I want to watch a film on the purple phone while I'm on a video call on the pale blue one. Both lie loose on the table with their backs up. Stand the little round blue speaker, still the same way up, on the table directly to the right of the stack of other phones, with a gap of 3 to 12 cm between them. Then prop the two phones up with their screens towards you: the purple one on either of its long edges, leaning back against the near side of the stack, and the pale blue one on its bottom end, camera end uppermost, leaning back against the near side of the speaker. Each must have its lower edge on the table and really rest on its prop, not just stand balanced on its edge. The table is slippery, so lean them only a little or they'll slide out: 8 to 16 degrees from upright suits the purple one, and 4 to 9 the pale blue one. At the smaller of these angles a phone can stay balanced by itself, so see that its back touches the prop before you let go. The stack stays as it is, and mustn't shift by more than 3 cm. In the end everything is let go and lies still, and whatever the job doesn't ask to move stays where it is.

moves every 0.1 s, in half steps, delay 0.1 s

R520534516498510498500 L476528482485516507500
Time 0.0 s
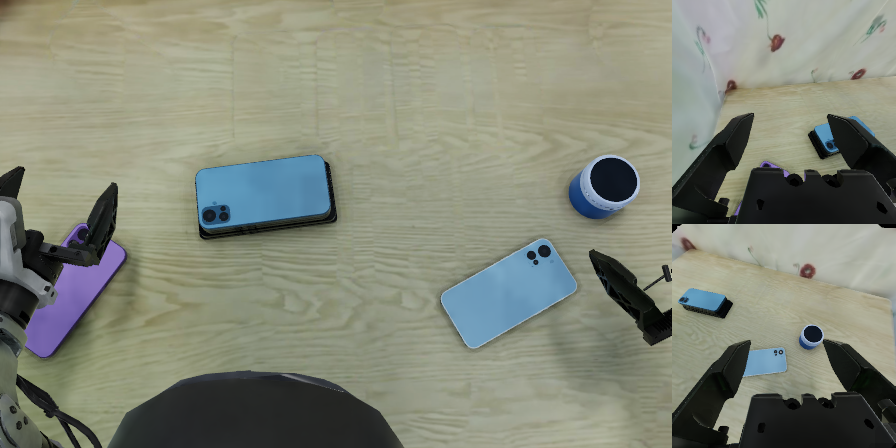C575 R566632285468561573592503538082e571627221 L442636299520530593598498480081e442646226

R537568533495520497500 L454556465468530513500
R553598550489532496500 L436578436451540522500
R559608559486540491500 L438580419446542523500
R551598551486538491500 L440580408444540526500
R541582541486532491500 L439578410444538526500
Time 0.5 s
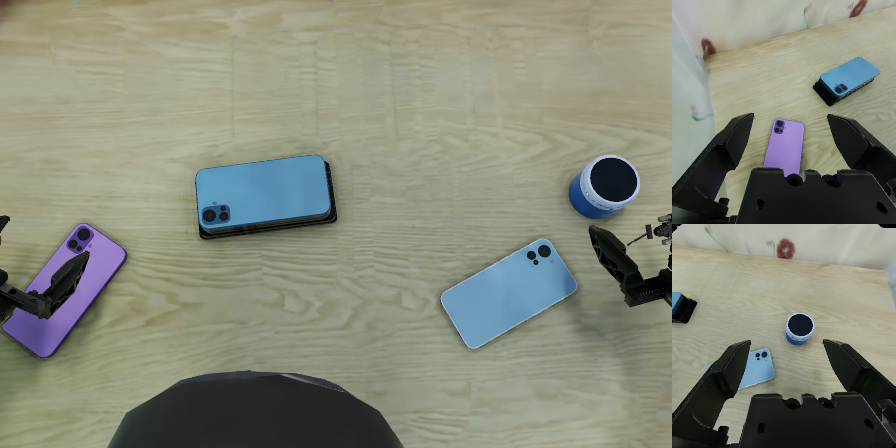C575 R574649293482566573598505519082e567633224 L432651286534561571590501456081e429636216

R525544523493518493500 L463580450463526520500
R513516512497506495500 L487580488482514512500
R503498504 L501552506495504505500
R501494504 L495524503
R501494504 L492504500
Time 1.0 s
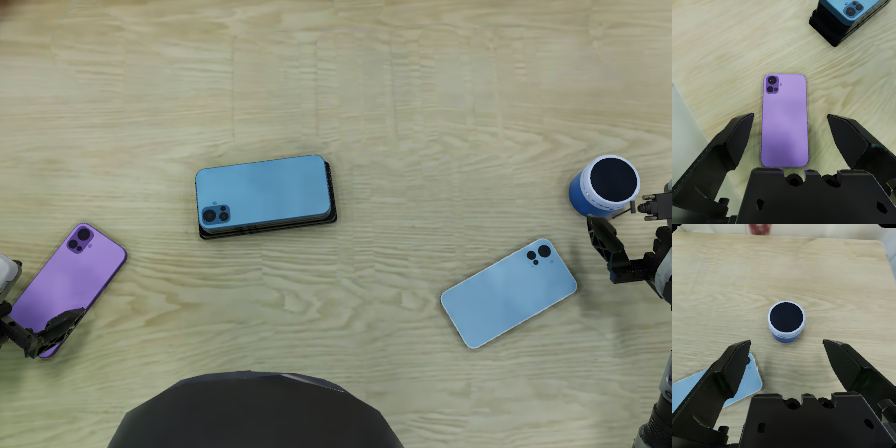C575 R578658296492570571600503509082e564635228 L428666279537578551582498443081e425631213

R501494504 L490498500
R501494504 L492498500
R499494504 L492498500
R500496502 L492496502
L494496501
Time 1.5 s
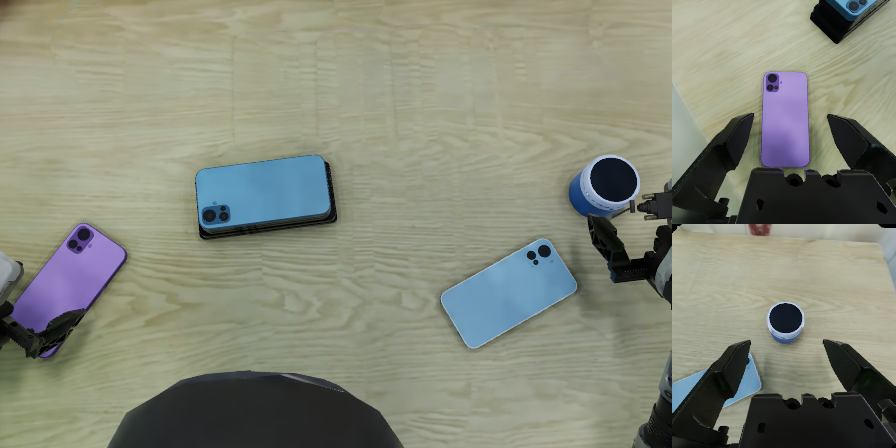C575 R578657297492570571600502509082e564635228 L427666279536578550582499443081e425631213

L496498501
hold
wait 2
R500524518
R499550537
R496566550
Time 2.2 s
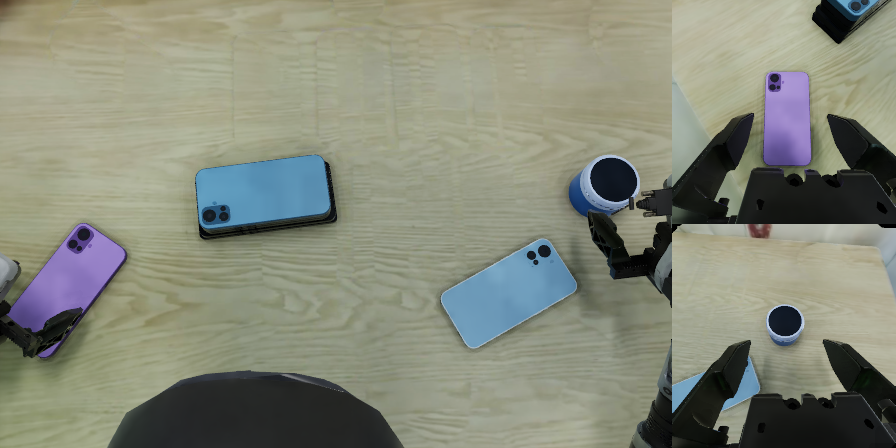C575 R578658299493569572600501509082e563635229 L427666279536578551582500443081e425630213

R494566550
R494552542
R494544532
R493528516
R493516507
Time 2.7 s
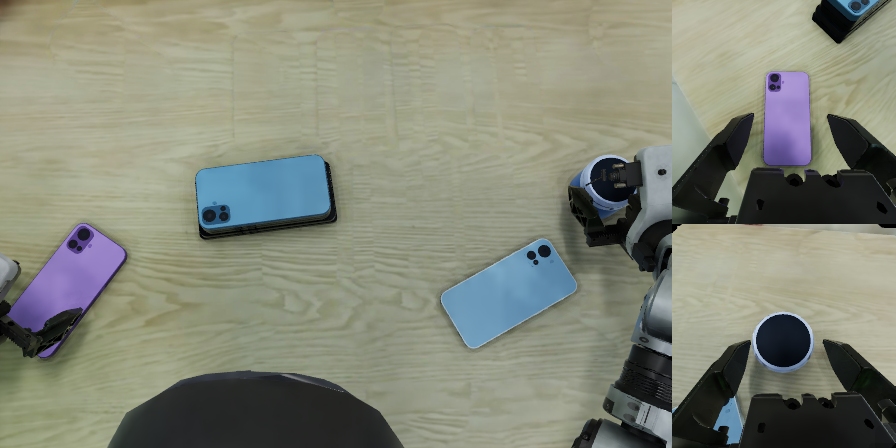C575 R578669308493569572600501508082e560637236 L427666279536578551582500443081e425630213

R492506502
R492504502
R491502504
R491502504
R494502501
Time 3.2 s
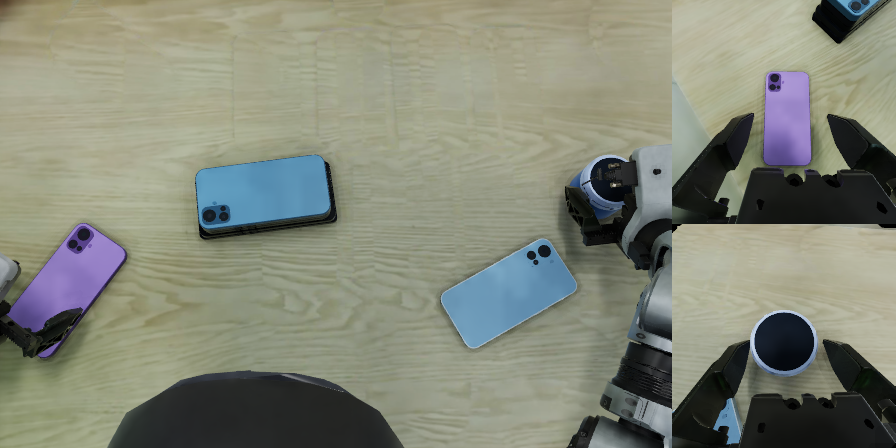C575 R578670308493570571600501509082e559637237 L427666279536578551582500443081e425630213

hold
hold
hold
R498500500500500502462
R500500500500500502462
R500500500500500500476
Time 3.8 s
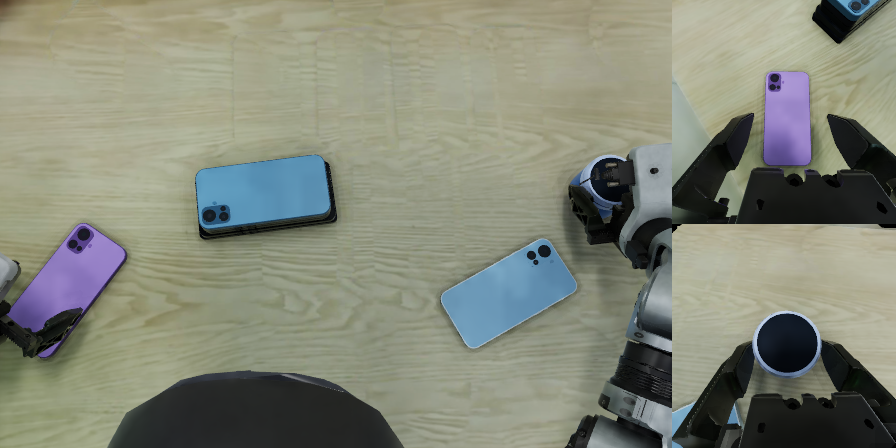C575 R577670309493570571600501509062e559637237 L427666279536578551582500443081e425630213

R502500500500502500489
R502500500500502500489
R500500500500500500489
R492478500
R484456501500498500490
R438454505502486500490
R397464505504476499490
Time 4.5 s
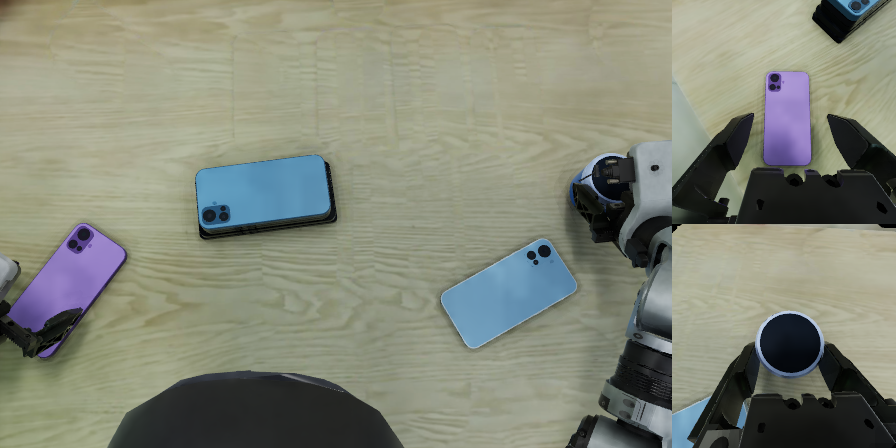C575 R575667308492570571600502509056e559637237 L427666279536578551582500443081e425630213

R362480504506470499490
R355490499505470497490
R353492498505472497490
R352492496503472495490
R363494491499476496490
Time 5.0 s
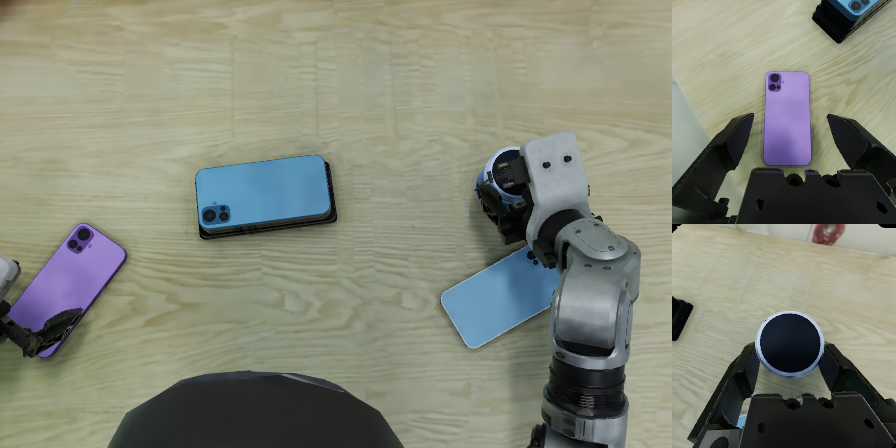C575 R545664308477568569596503529056e551641237 L427666279536578551582500443081e425630213

R376492491499480496490
R417510493499488496490
R448526494499492496490
R480530500501496496490
R488528500
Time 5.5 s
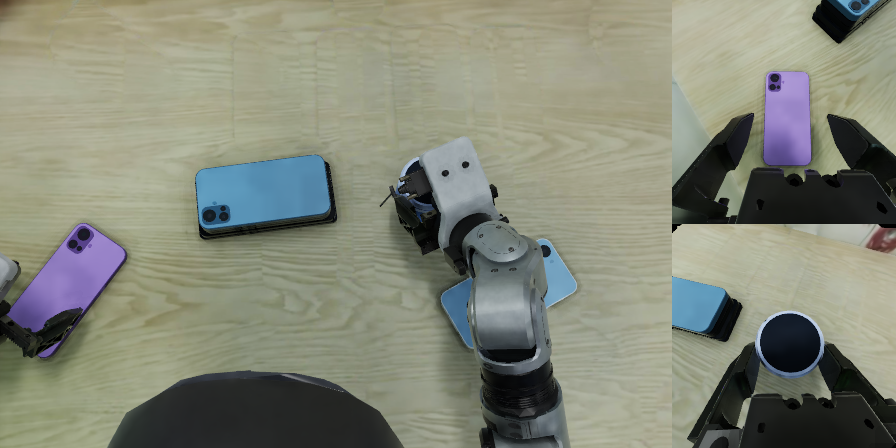C575 R525667306471570565592503539056e543644238 L427666279536578551582500443081e425630213

R493514504
R492504502
R492498502
R492498500
R492498502
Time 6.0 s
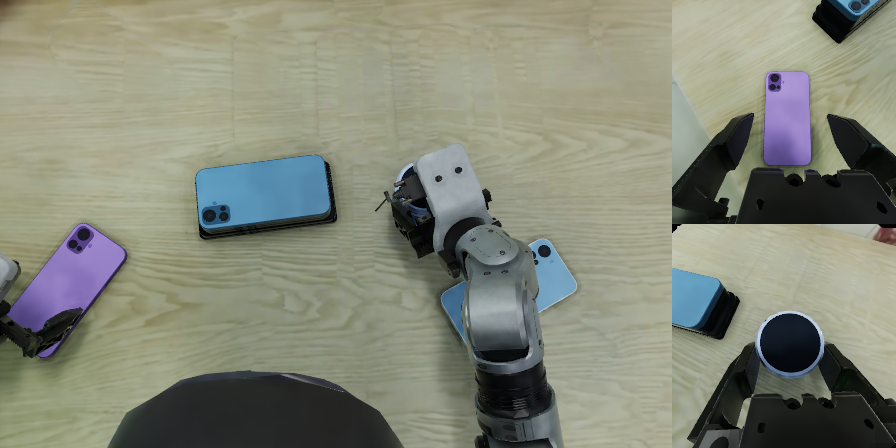C575 R525670306471570565592502539056e542644237 L427666279536578551582500443081e425630213

R492498502
R494498501
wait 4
R500502500
R500506500
R500506500
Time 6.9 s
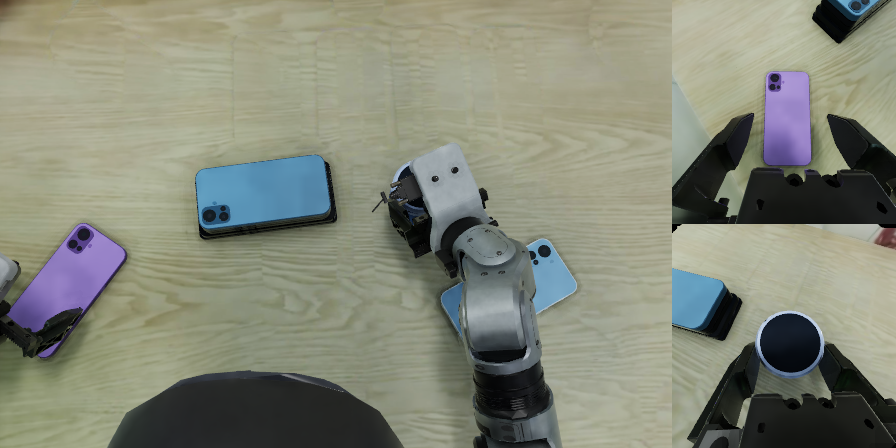C575 R524669307471570565592501540056e542644237 L427666279536578551582500443081e425630213

R500504500
R502502500500500500526
R502500500500500500526
R502502498498500500518
R504504497
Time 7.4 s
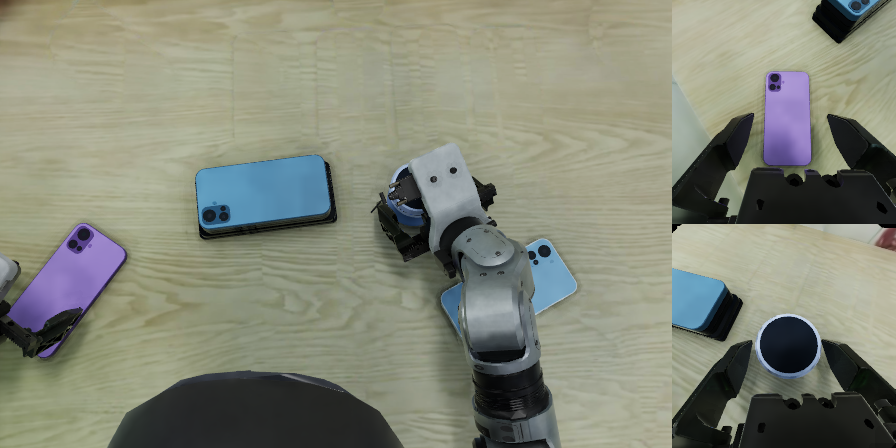C575 R524670307470569566591501540079e542644237 L427666279536578551582500443081e425630213

R504504497
hold
hold
R506488491
R511474482
R514442467
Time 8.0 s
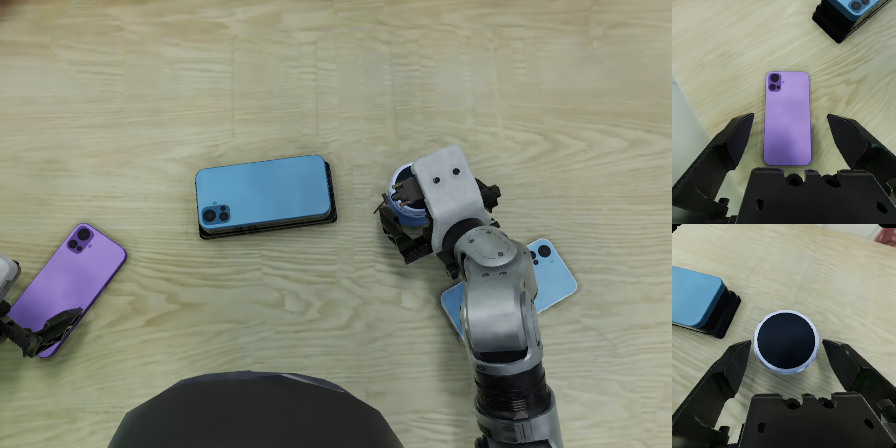C575 R525669306471570565592501540081e543644237 L427666279536578551582500443081e425630213

R515420454
R487434456509476496500
R457456468521454494500
R437476470527436490460
R427476472531430492460
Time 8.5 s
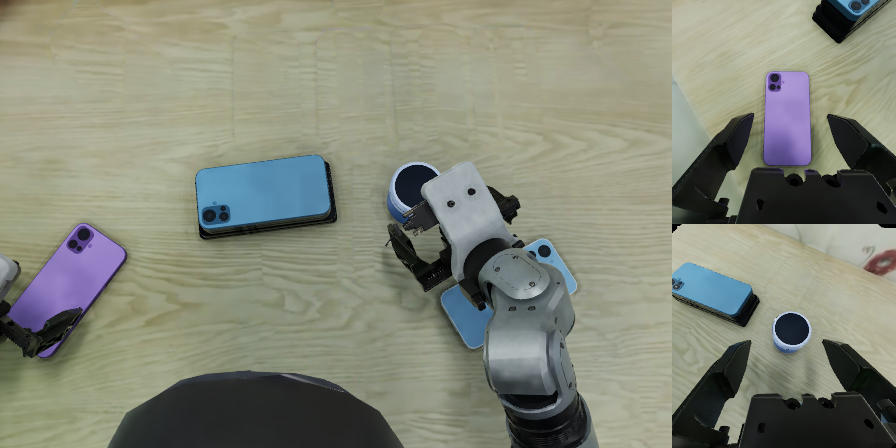C575 R524658298463567565584495553074e550642235 L427666279536578551582500443081e425630213

R422474469533428491467
R422476467533428491486
R425478464535428491495
R429482463533430491500e517492492
R431484461533430493500e512492500
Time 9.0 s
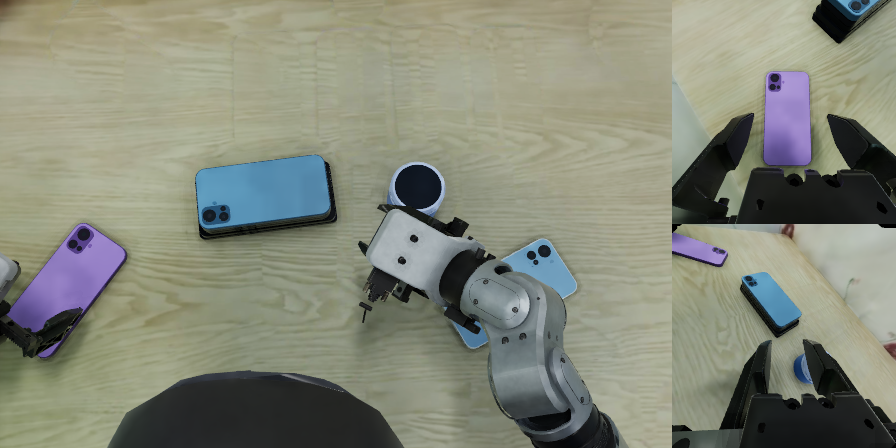C575 R509653291436557552545473585034e558639230 L427666279536578551582500443081e425630213

R435486462533432491500
R439486459535432491500
R439484459535432491500
R440486457535432493500
R440488457535432493500
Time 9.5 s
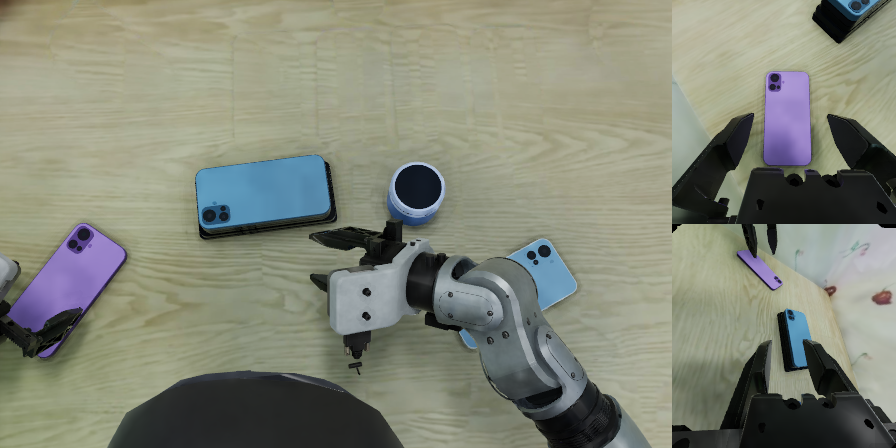C575 R495649283418551527497449586034e560637234 L427666279536578551582500443081e425630213

R446492456533434493500
R448492457531436494500
R460496465525448495500
R470496472522460496500
R484498483512478498500
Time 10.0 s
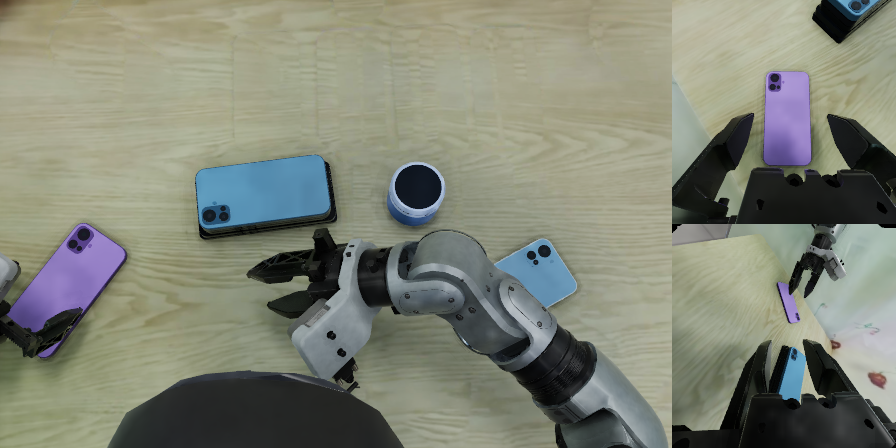C575 R483647275414551500459432560034e558634244 L427666279536578551582500443081e425630213

R493498493506490501500
hold
R499496504
R499494504
R499494504
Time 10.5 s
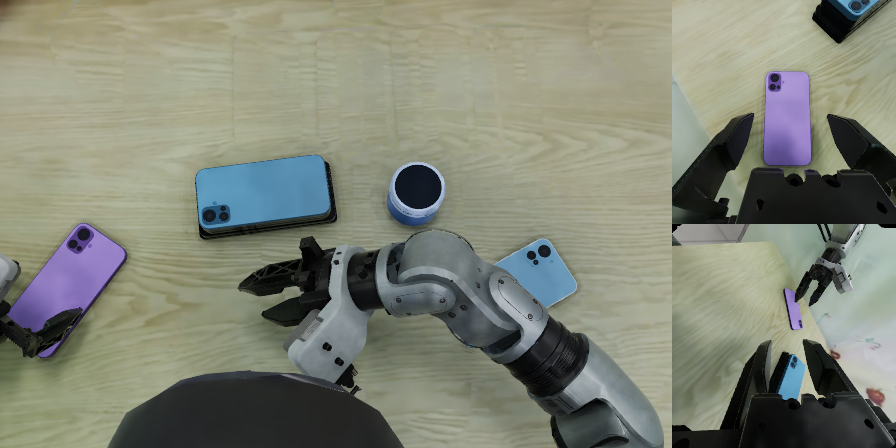C575 R482648273415553495454430555034e557634246 L427666279536578551582500443081e425630213

R499494504
R499494504
R499496504
hold
hold
hold
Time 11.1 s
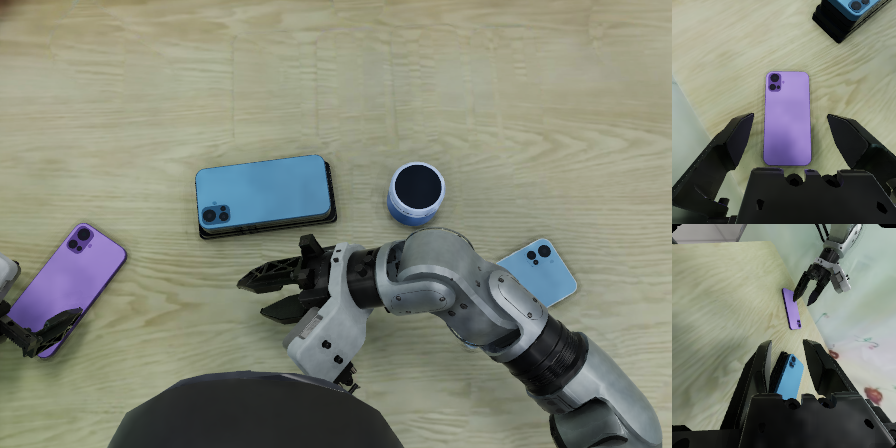C575 R482647273415552496454430554034e557634246 L427666279536578551582500443081e425631213

hold
L498522500504498497500
L498546500505498497500
L499552504
L502546508
L504532509
L506526507
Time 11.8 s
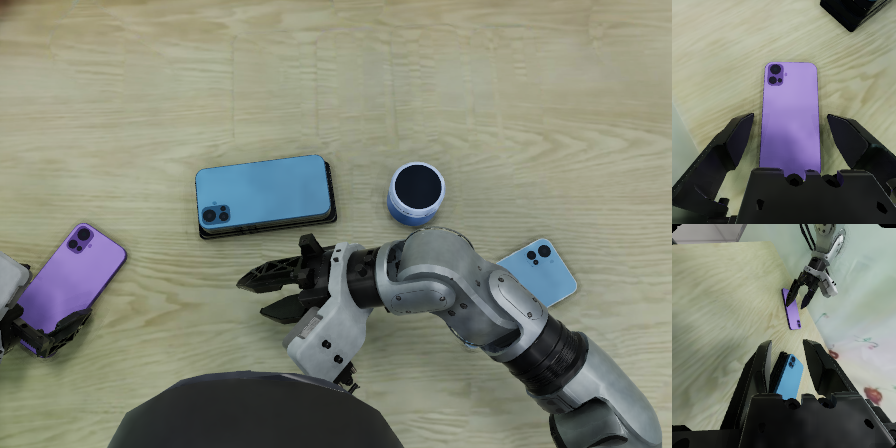C575 R482647273415552496455430554034e557634246 L426674280536577553583500444081e428634213

L505516503
L504508501
L504504499
hold
hold
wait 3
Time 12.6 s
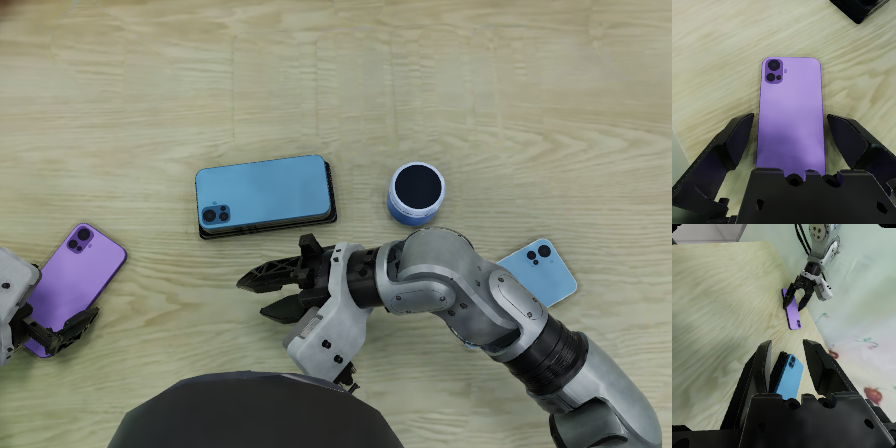C575 R482647273415552496455430554034e557634246 L427676280536577553583500444081e428635214

hold
L500500500500500498472
L500500500500500498472
L500500500500500498484
L500500500500498498484
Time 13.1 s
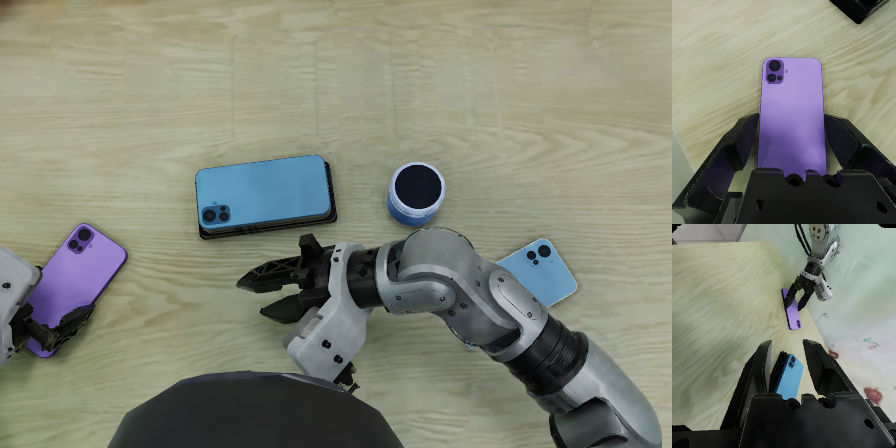C575 R482647273415552496455430554034e557634246 L427676280536577553583500444070e428635214

L500500500500498500484
L500484500
L502468500500500498490
L527448503493506487490
L557434509491512475490
L593432505480520461490
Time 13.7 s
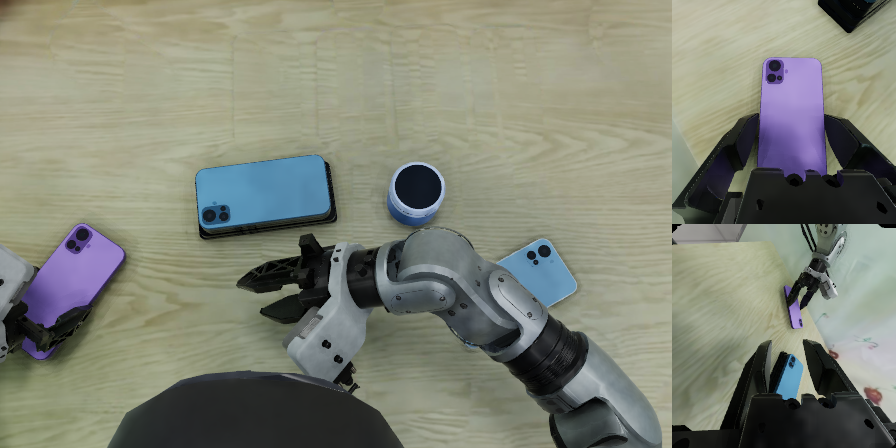C575 R482647273415552496455430554034e557634246 L429672280539577550582495443070e427633215

L614436499472524453490
L623444493465526448490
L624450487463526446490
L613464473457528452490
L602478461456530454490
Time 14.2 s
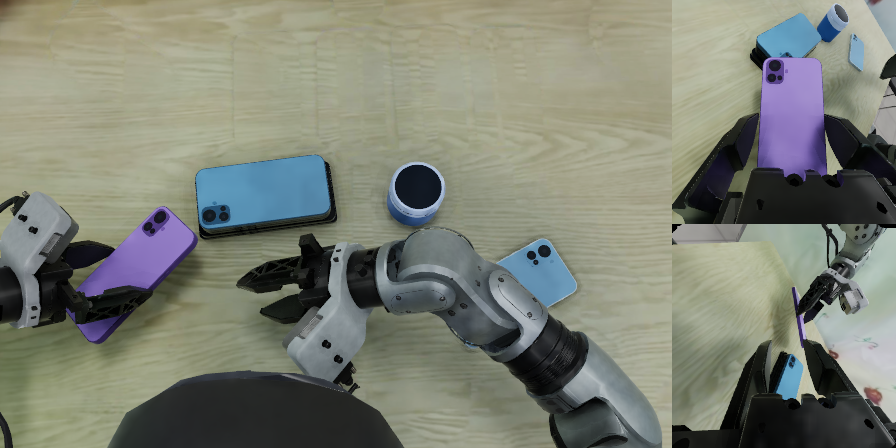C575 R482647273415552496455429554034e557634246 L453658281571566526563457435070e424631227

L577492458460526465490
L561498461468522472490e500492522
L536498474480512484490e496490511
L518494488492506491490
L508492500
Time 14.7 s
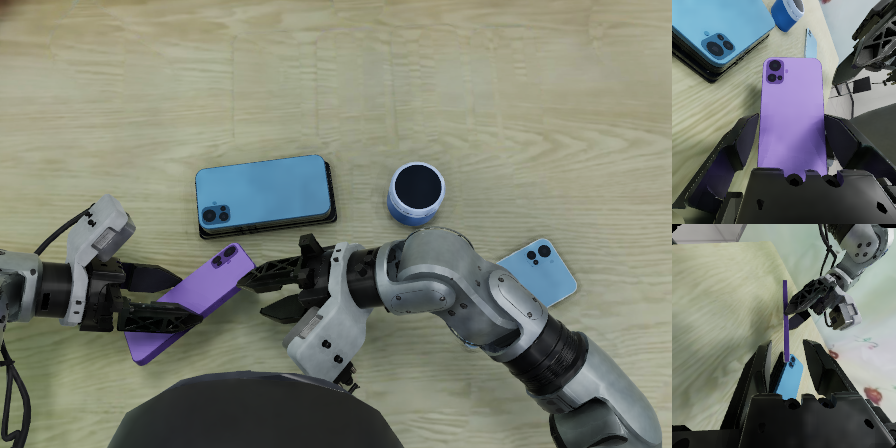C575 R482647273415552496455429554034e557634246 L466658274585553500543431442070e425631234

L504492501
L504492501
L505490503
L503492504
L500494502
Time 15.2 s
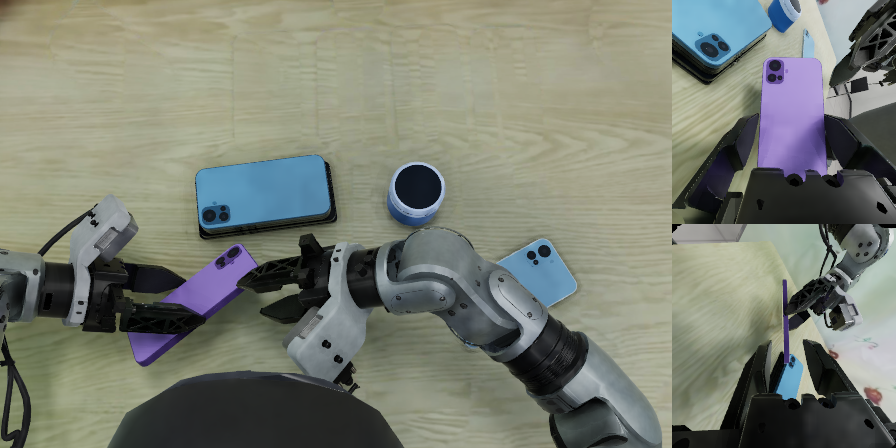C575 R482647273415552496455429554034e557634246 L467657274585552499542430442070e425630234

hold
hold
hold
R480512504
R459524508498498500500
R450534506
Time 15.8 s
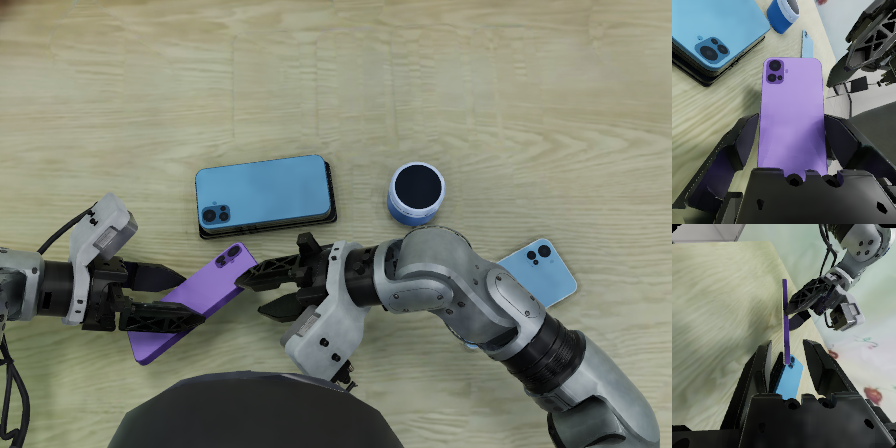C575 R480647274414551496455429555034e555634247 L467657274586552499541431441070e425630234

R456538503
R465534499
R473528499
R485518499
R494510499
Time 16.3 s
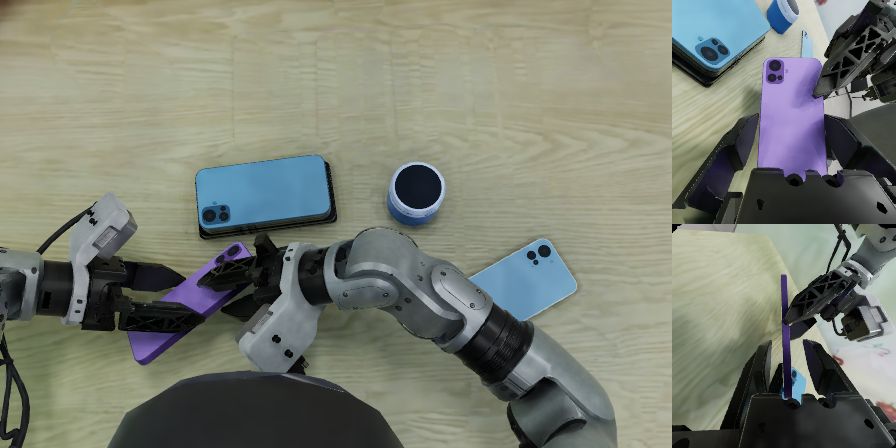C575 R471653274414551495455430555034e548636249 L467657274586552499541431441070e425630234

R498506500500500498466
R500504498500500500466
R500502498500500500481
R498500498500500500493
R498500498500500500493
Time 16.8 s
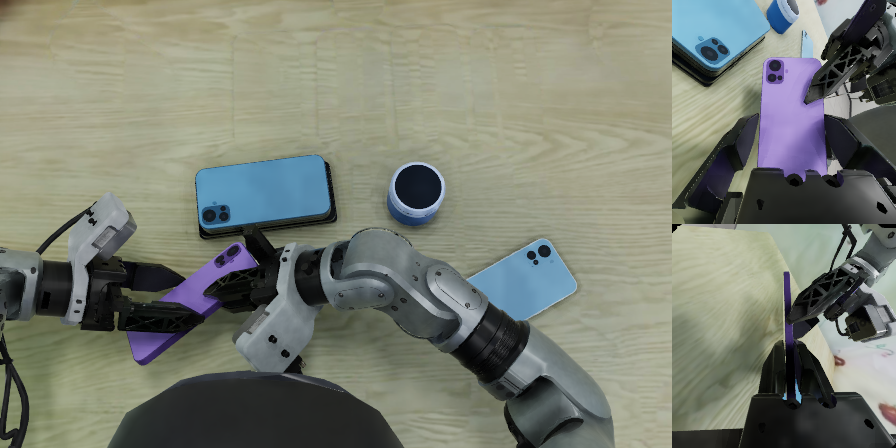C575 R471654275415552495454430555008e548637249 L467657274586552499541430441070e425630234

R500502500500500500493
hold
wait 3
L502502500500500500514
L502502500500500500512
L502500500500500500509
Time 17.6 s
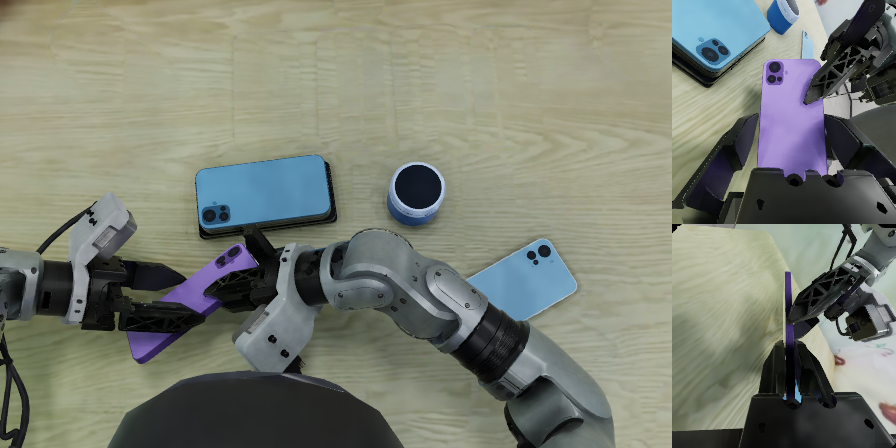C575 R471654275415552495454430555008e548637249 L467657274586551499541431441076e425630234

R500496498
R500496498
R498496500
hold
L488496500
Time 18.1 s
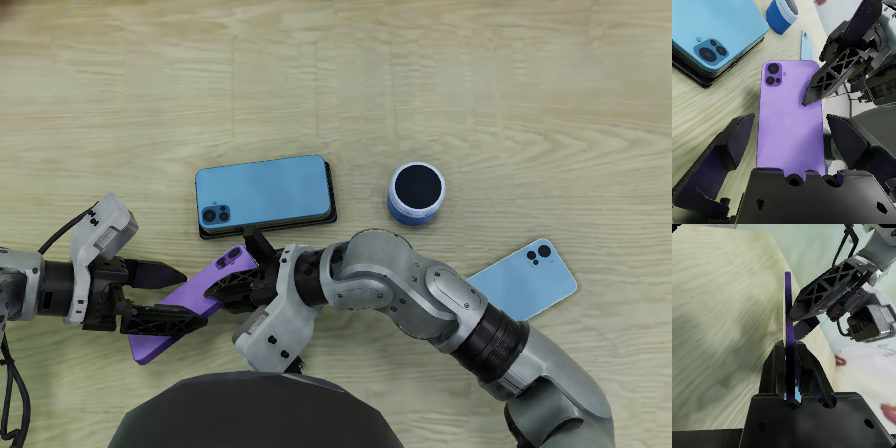C575 R471654274415552495454431555008e548637249 L467657274586551499541431441080e424630234

L478488500
L459478500
L449472500
R525510491491502496493 L470480512504494501500e481466496
R552520483480504490493 L497492525509488504500e494488499
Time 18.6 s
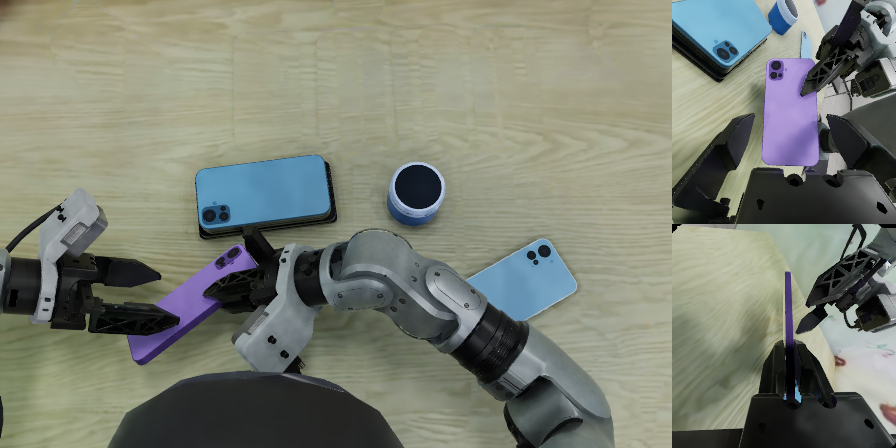C575 R471654274415552495454431555008e549636249 L461653274585553500542432440080e422626234

R584522483464510483493 L515512513504492501500
R605522493452516477493 L516526497498500500500
R598508519448524476493 L507522493
R581496537447530478493 L501514494
R545490552445536481493 L496508499
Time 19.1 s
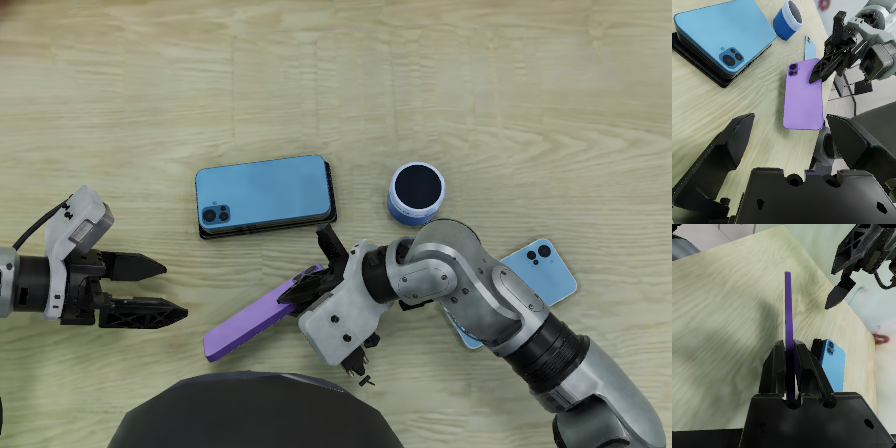C575 R490659274423563487452457576008e557634246 L463655276585553503544433440080e422626234

R525492554443540481493 L496506499
R499494553441542481493 L496506499
R486498550439542482493 L496506499
R476500544441540483493e457466558 L496504499
R475504538443536483493e456460554
